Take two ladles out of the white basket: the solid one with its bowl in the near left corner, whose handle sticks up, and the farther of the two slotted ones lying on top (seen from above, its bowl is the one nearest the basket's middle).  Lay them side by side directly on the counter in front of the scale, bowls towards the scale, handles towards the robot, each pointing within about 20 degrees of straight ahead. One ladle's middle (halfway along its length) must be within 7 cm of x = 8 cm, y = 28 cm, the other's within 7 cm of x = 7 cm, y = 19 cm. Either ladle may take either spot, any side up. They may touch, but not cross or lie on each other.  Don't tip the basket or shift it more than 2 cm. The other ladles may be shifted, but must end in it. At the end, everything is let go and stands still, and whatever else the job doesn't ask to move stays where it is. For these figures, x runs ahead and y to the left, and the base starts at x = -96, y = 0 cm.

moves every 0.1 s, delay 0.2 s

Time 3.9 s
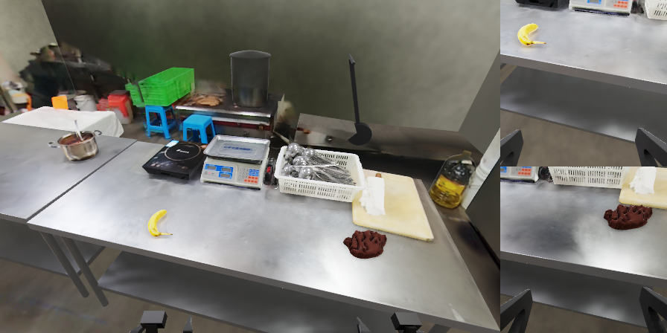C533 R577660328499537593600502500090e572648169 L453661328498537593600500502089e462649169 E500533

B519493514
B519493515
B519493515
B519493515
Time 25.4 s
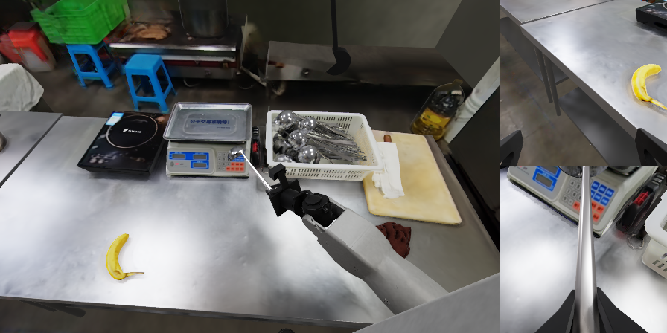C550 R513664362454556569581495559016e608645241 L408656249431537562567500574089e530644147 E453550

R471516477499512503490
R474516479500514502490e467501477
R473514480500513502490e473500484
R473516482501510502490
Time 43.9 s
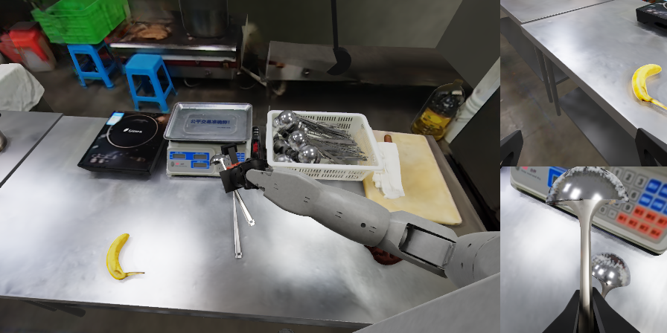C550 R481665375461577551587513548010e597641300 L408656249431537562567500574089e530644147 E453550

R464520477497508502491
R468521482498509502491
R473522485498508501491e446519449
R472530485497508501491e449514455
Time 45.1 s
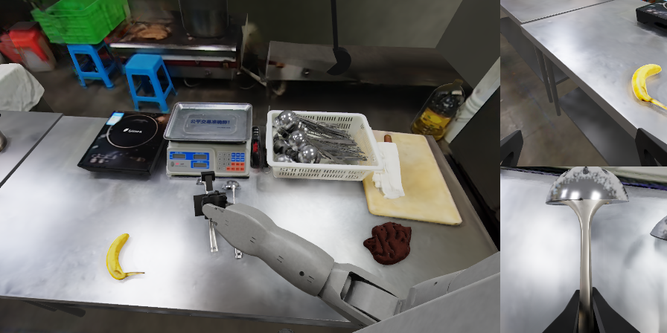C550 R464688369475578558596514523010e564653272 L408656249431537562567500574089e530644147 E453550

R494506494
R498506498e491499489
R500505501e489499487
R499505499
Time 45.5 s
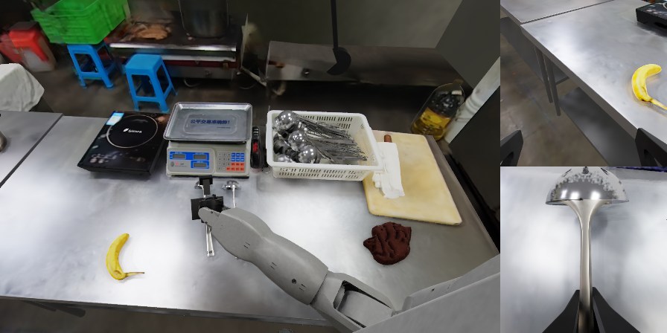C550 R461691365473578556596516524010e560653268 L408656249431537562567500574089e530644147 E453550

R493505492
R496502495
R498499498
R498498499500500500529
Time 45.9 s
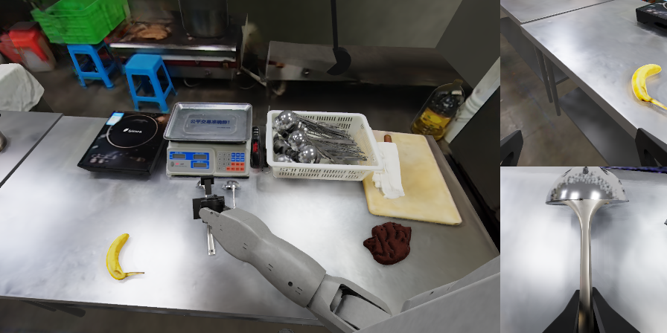C550 R461693366474579556596515523010e558653266 L408656249431537562567500574089e530644147 E453550

R498498499500500500529
R499499499500500500524
R499499499500500500506
hold
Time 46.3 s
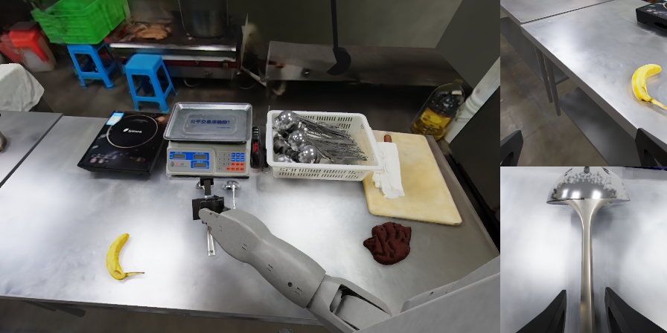C550 R460693365474579556596516523037e558653266 L408656249431537562567500574089e530644147 E453550

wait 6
R500494500
R500488500
R503477500501498500500
R508470500502497500500
R520465501505495500500e517501491
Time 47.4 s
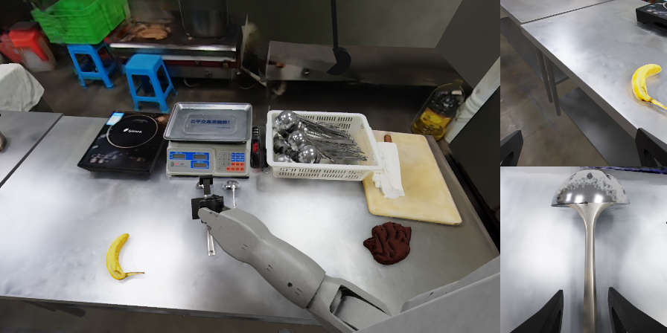C550 R460689365473578556596515524037e559653265 L408656249431537562567500574089e530644147 E453550

R531466500506493500500e530502491
R546470499508491499500
R552472499509489498500
R558472501510489497500
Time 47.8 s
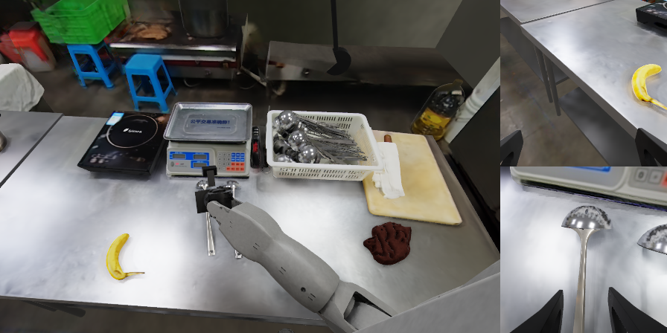C550 R468675364466574559593516534037e569653263 L408656249431537562567500574089e530644147 E453550

R558472501510489498500
R554469499509489498500
R554469497509490498500
R553468497509490498500e585466521
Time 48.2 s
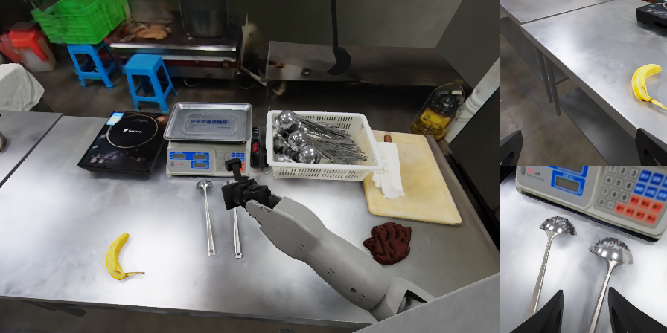C550 R488664365457566562586510549037e595650267 L408656249431537562567500574089e530644147 E453550

R552469496508490498500e587457523
R548469496508489498500e584452523
R550467498509490498500e581447519
R540471497507492498500e565453515
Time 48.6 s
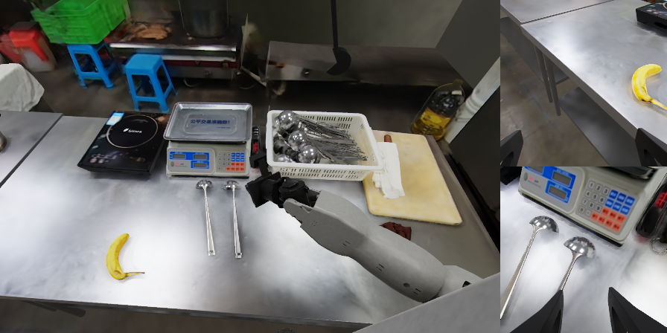C550 R504655364451561562581505559037e620640272 L408656249431537562567500574089e530644147 E453550

R529483493504493498500e550460511
R514493494502495498500e527476506
R504499496
hold
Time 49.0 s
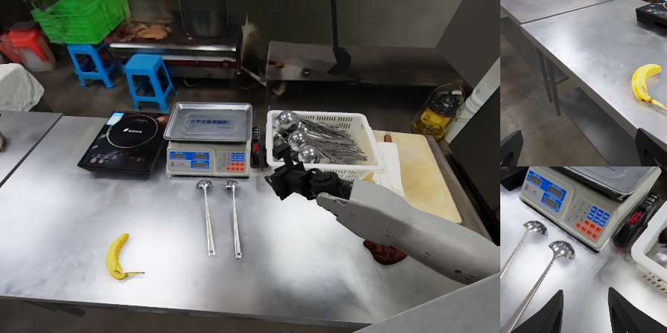C550 R516646364447557563576499565037e637628276 L408656249431537562567500574089e530644147 E453550

hold
hold
hold
hold
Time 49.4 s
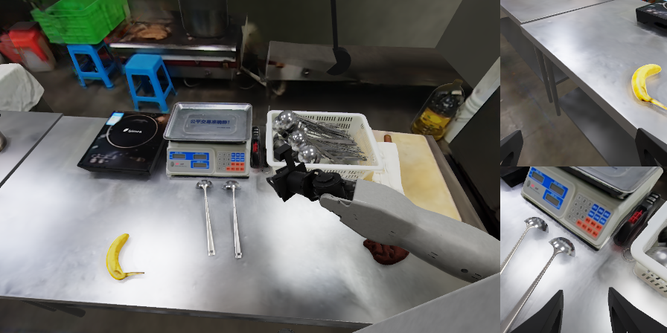C550 R516646364447557563576499565037e639627277 L408656249431537562567500574089e530644147 E453550

hold
hold
hold
hold
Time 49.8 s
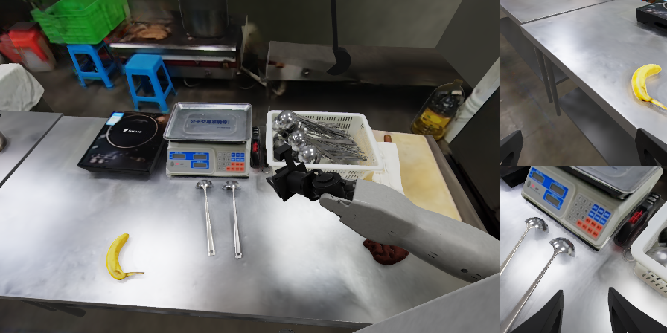C550 R516646364447557562576499565037e639627277 L408656249431537562567500574089e530644147 E453550

hold
hold
hold
hold
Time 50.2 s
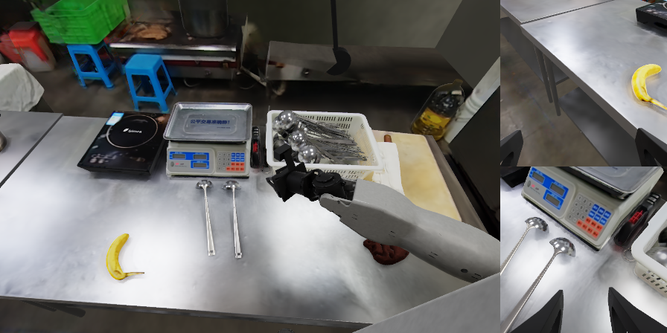C550 R516646364447557562576499565037e639627277 L408656249431537562567500574089e530644147 E453550

done
